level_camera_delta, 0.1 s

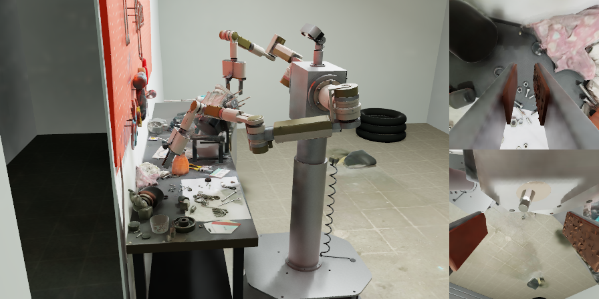R 53 507 2335, 2 100 2, -74 0 68, 84. L -268 732 1802, -46 88 -15, -32 0 95, 17. Camera 867, 0 34 94, 100 0 0

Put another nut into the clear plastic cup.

R500500500500500500500 L502501504500500500499
